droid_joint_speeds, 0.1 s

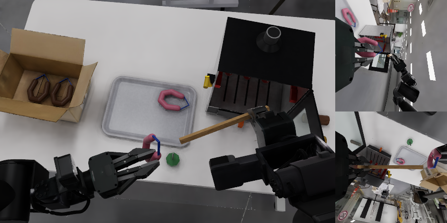R joints -25 -52 58 -141 65 45 65, 411 -116 293, 69 21 -69, 60 36 71, 10. L joints 122 123 50 -99 43 -58 15, 302 83 228, 49 -87 0, -87 -49 9, 17. Camera 153 21 894, 37 6 -93, 17 -99 0

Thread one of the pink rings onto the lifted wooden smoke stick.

[0.00, 0.00, 0.00, 0.00, 0.00, 0.00, 0.00, 1.00, 0.59, 0.33, 0.41, 0.49, -0.47, -0.72, 0.45, 0.90]
